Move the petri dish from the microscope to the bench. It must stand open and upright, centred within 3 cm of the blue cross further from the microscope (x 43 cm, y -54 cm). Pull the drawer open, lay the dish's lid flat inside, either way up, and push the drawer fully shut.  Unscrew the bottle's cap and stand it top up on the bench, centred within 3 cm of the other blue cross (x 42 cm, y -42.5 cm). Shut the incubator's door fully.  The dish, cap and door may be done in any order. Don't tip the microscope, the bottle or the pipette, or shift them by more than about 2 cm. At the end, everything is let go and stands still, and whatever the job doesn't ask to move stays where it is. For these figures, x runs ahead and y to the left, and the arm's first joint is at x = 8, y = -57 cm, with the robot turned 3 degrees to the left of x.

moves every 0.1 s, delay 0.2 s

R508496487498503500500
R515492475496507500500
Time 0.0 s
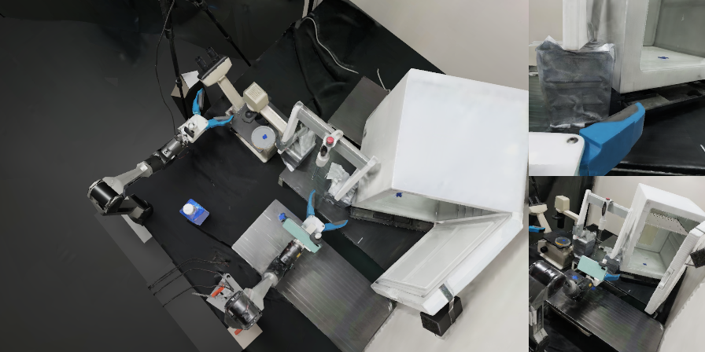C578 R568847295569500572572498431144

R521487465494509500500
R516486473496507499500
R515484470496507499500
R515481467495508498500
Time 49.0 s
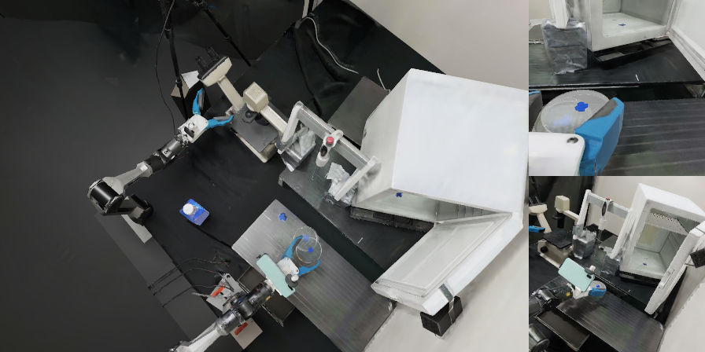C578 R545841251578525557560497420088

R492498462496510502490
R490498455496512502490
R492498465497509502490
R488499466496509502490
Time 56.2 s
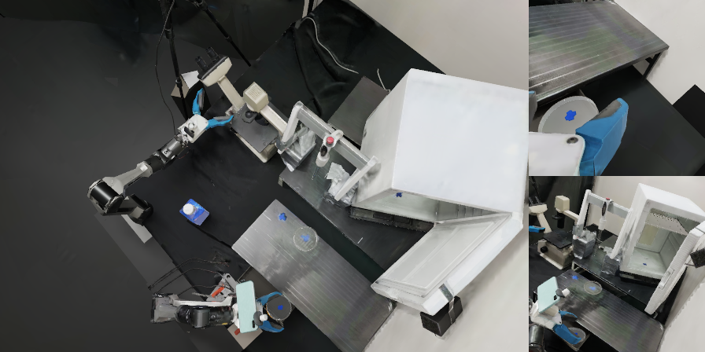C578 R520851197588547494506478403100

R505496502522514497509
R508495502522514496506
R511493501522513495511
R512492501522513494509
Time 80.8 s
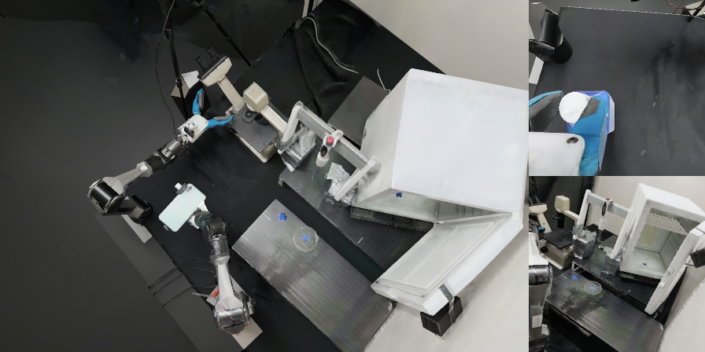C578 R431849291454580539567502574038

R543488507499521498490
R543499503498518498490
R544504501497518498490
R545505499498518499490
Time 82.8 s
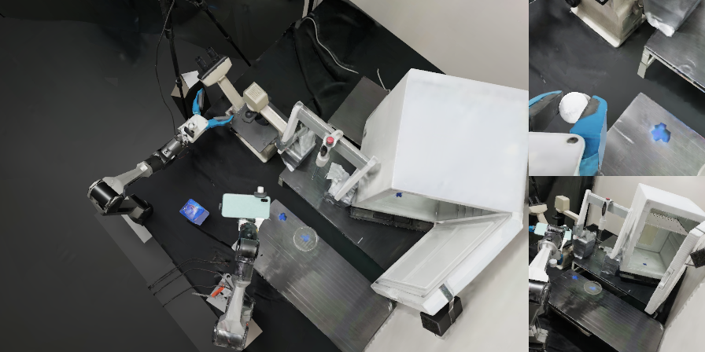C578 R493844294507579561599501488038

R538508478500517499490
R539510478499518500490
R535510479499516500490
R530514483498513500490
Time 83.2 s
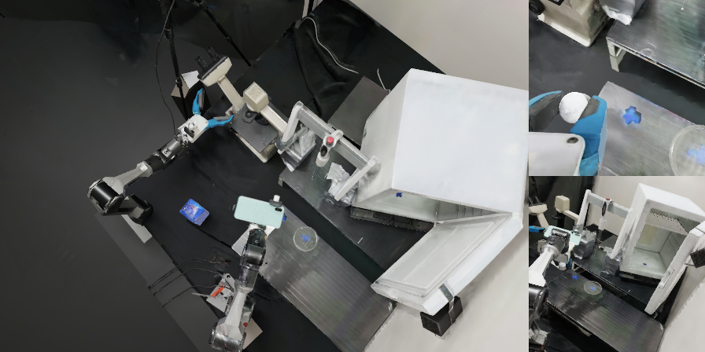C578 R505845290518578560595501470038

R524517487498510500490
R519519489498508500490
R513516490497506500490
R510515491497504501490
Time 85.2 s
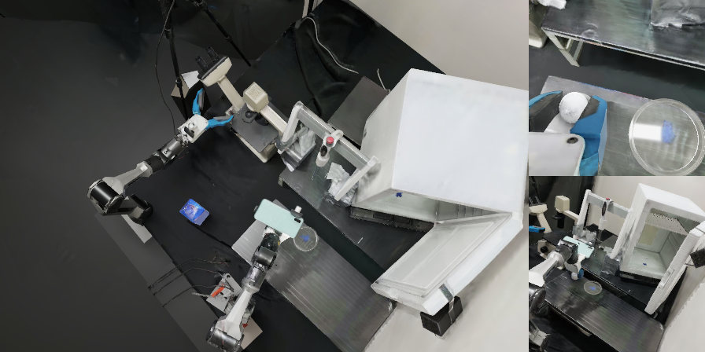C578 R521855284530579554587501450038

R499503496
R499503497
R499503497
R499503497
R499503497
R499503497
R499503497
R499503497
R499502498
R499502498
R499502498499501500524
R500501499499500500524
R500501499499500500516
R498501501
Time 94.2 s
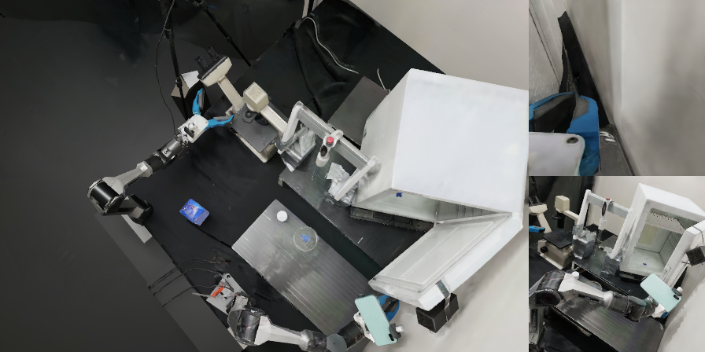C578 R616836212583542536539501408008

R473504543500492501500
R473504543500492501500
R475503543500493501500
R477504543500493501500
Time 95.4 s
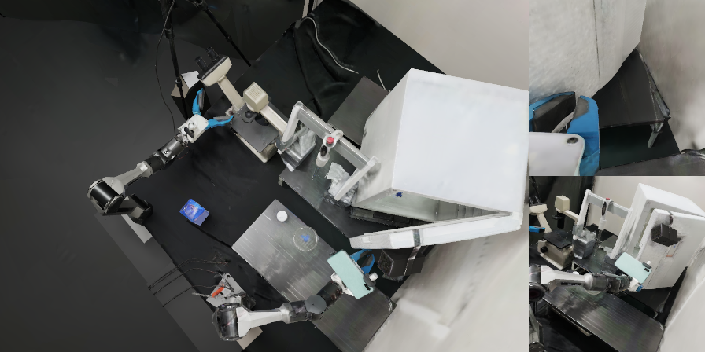C578 R596836251575542551557499418008

R495504536500495501500
R498505528500497501500
R500506526500497501500
R501506523
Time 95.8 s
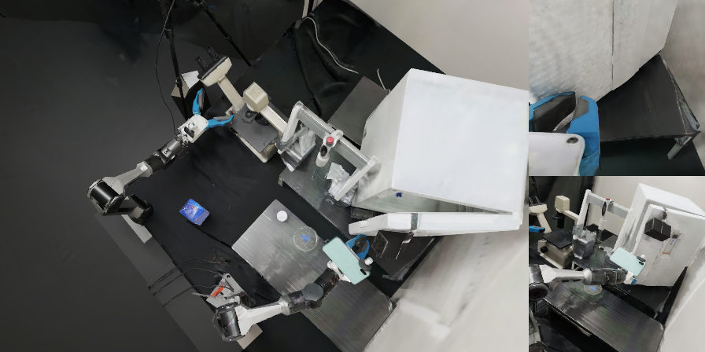C578 R592835262571542556562499422008

R502506522500498501500
R502506516
R502507514
R502506513499499501500
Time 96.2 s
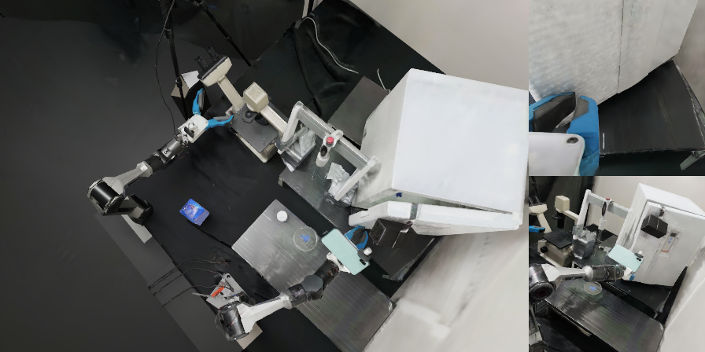C578 R591835269570542558564499423008

R503506512
R502506512499498501500
R502507511
R502507512
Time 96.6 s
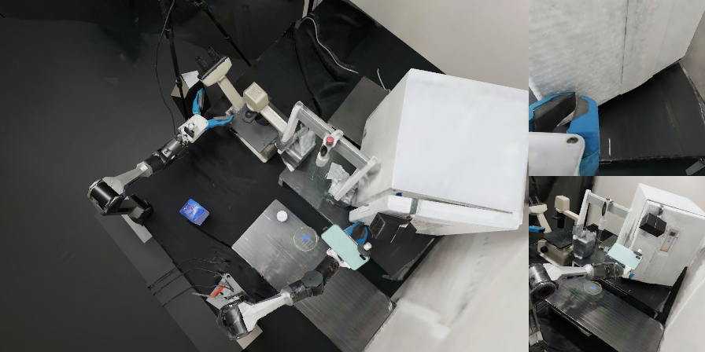C578 R591835273569542559565499424008

R502507511
R502507508
R503506505
R502506506
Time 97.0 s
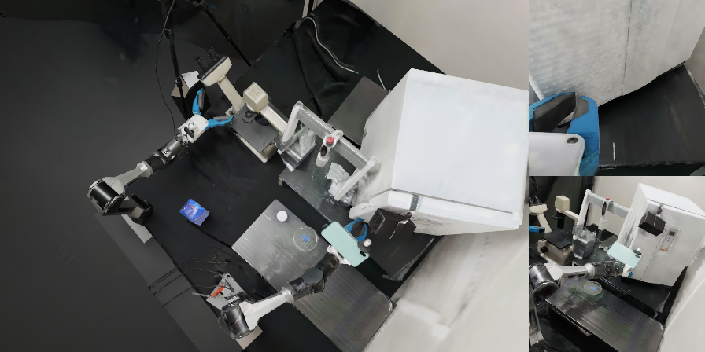C578 R591836275569542559566499424008

R502506506
R502506506
R501506506
R500505506
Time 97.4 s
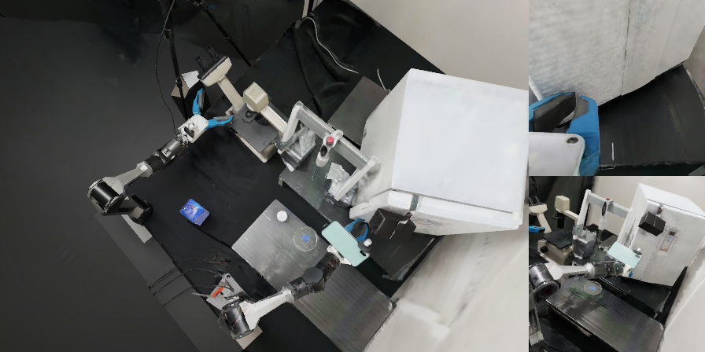C578 R592836275569542559565498424007

R498503506
R497502506
R497502506
R490501492501499502522
R484499479500501502522
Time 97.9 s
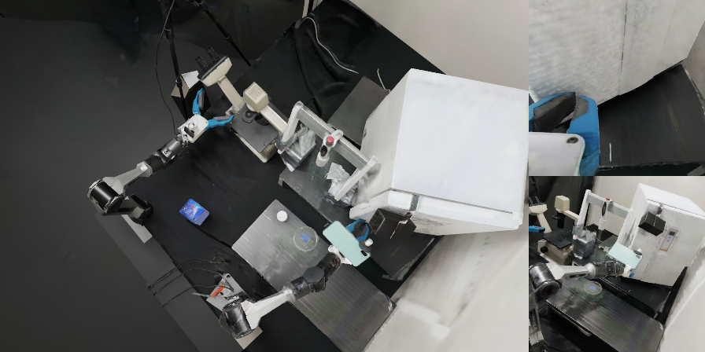C578 R592837275570542558565498424007

R482500483500500502512
R480498478500500502527
R484497471499502501526
R486497467499503500514
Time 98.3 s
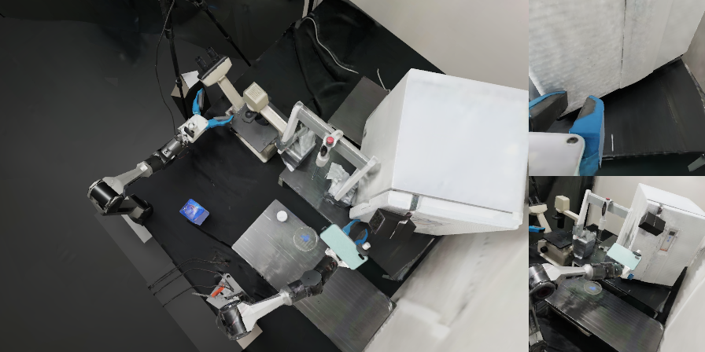C578 R589837272569543558565500424034

R490497476
R491499479499502500526
R491499481499501500526
R490499481499501500513
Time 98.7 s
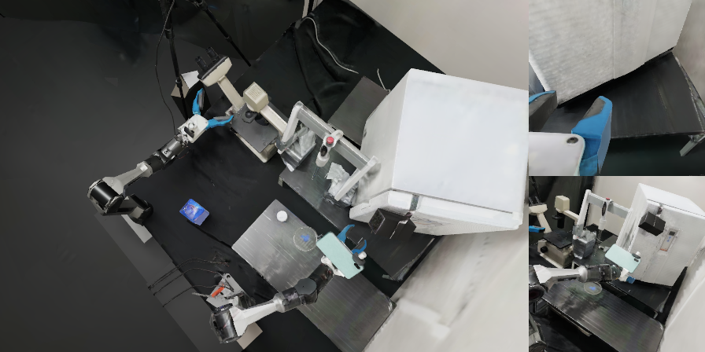C578 R586835265570543557563501422060

R491499482
R491499484
R492499486500501500500
R492499487
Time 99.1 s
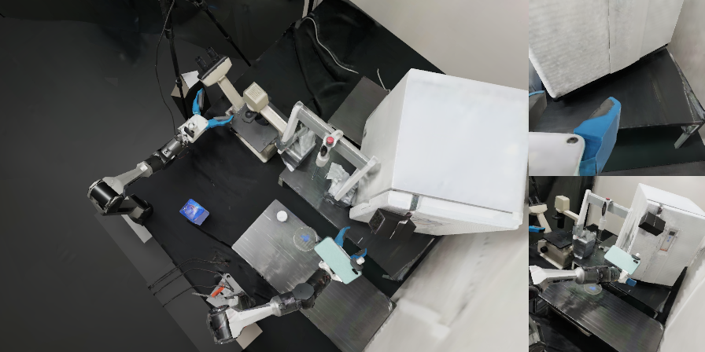C578 R584835261570544556562500421079

R492499487
R493499488
R494499491
R495500494
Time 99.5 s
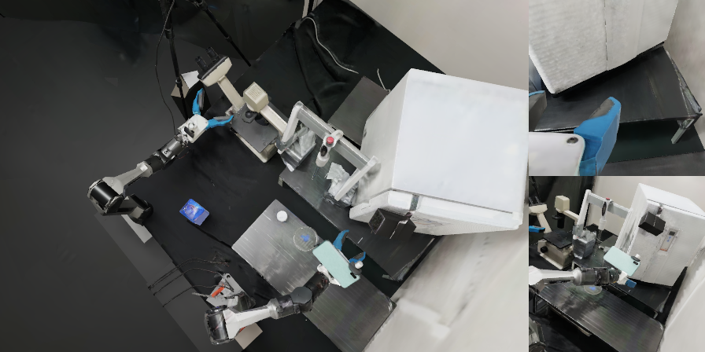C578 R583834258571544555561501421079

R496500495
R496500495
R496500495
R497500496
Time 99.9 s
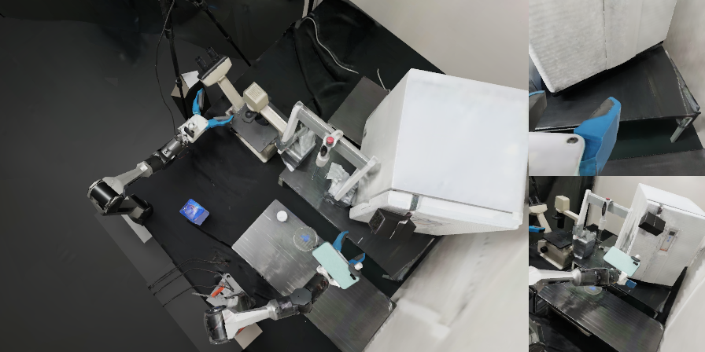C578 R583834257571544555561501421079

R498500498
hold
hold
hold
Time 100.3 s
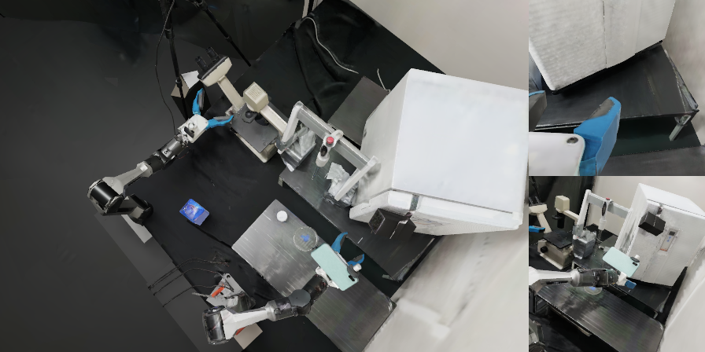C578 R582834256571544555561500421079

hold
hold
hold
hold
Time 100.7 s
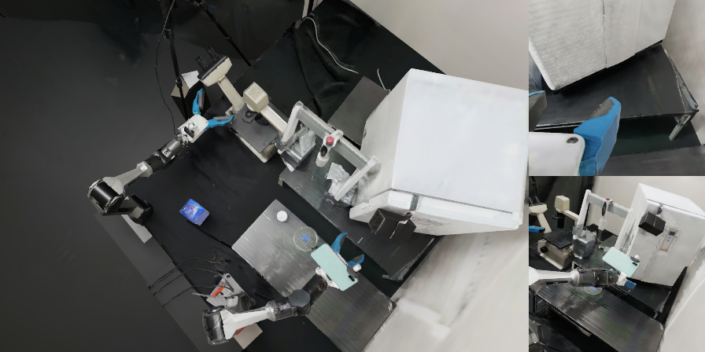C578 R582834256571544555561500421079

hold
hold
hold
hold
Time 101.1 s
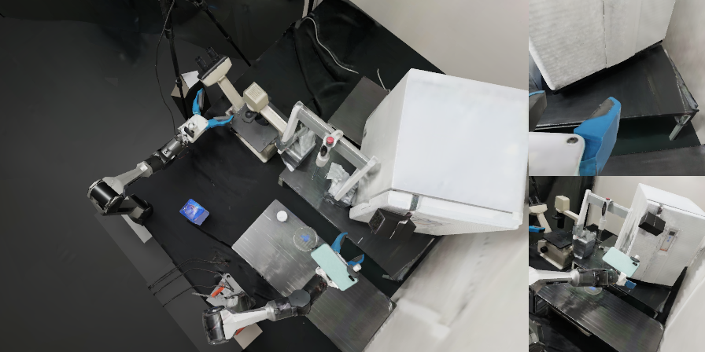C578 R582834256571544555561500421079

hold
hold
hold
hold
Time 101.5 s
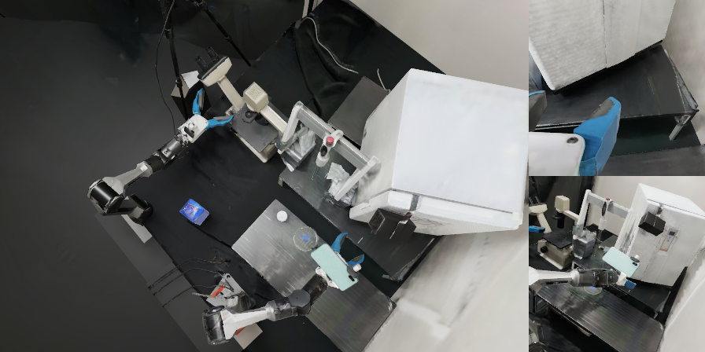C578 R582834256571544555561500421079

done
